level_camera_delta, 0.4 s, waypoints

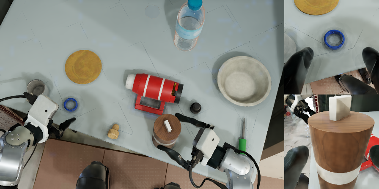R 66 834 168, -86 9 50, 50 2 86, 71. L -204 893 233, 42 67 61, 82 0 -57, 61. Camera 937, 0 95 30, 100 0 0

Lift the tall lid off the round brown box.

R496500501501500500500 L500500500500500500499
